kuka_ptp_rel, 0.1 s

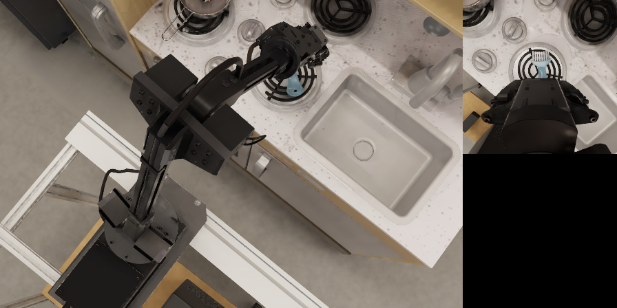R joints -5 22 22 13 36 -60, 343 -16 105, 19 10 -98, 69 -72 6, 50. Camera 66 -104 842, 13 10 -99, 61 -79 0

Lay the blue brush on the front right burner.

END
